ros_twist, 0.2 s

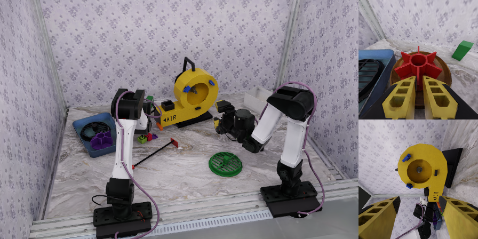R 345 -109 175, 95 30 0, 0 0 -100, 71. L 542 251 52, 88 31 -35, 33 -95 -2, 10. Camera -735 226 941, 80 -13 -58, -16 -99 0

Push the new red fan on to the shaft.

right_twist: {linear: {x: 0.000, y: 0.000, z: 0.000}, angular: {x: 0.00, y: 0.00, z: 0.00}}
right_gripper: {position: 0.072}
left_twist: {linear: {x: -0.001, y: 0.000, z: 0.021}, angular: {x: 0.02, y: -0.01, z: 0.00}}
left_gripper: {position: 0.000}
